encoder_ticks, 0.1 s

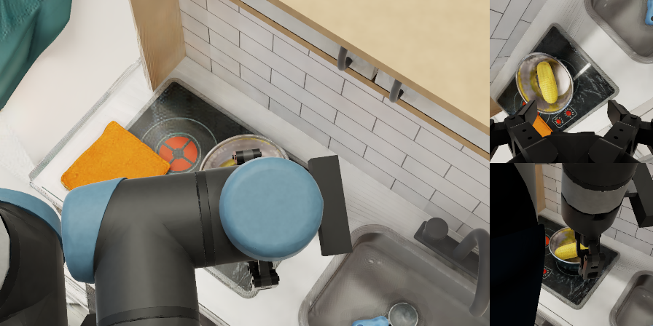R joints -226 -106 154 -138 -72 -1, 318 -30 172, 21 22 -95, -68 -67 -30, 85. Camera 92 -187 957, 32 24 -92, 59 -80 0
-524,845,3804,478,1223,2036,85

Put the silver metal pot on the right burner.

-527,834,3802,490,1223,2034,85
